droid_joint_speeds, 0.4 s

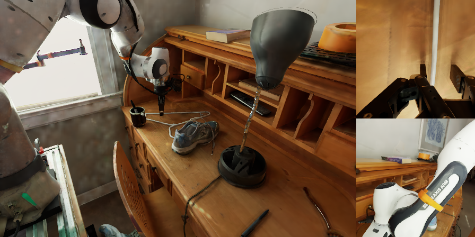R joints 14 47 12 -97 -13 141 -117, 594 280 17, -3 1 -100, -51 -86 1, 34. Camera 152 -532 547, 48 70 -53, 83 -56 0

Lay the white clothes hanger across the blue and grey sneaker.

[0.01, 0.00, -0.01, 0.00, 0.01, 0.00, 0.00, 1.00]
